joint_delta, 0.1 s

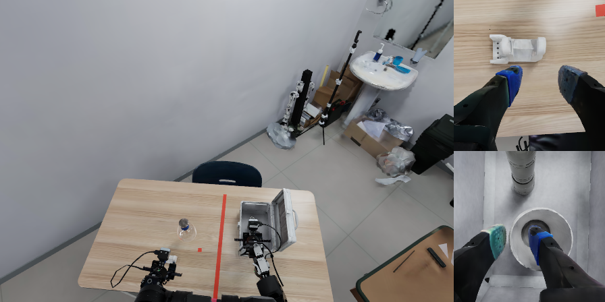R joints 14 22 -26 79 27 -17 -46, 362 -158 83, 58 2 -81, 3 -100 0, 21. L joints 36 -18 -10 116 -20 -6 45, 198 216 106, 57 -5 -82, -9 -100 -1, 35. Camera -47 -59 1242, 63 4 -78, 7 -100 1

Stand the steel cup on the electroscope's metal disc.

R502500499498503501496498 L500500500500500500500499
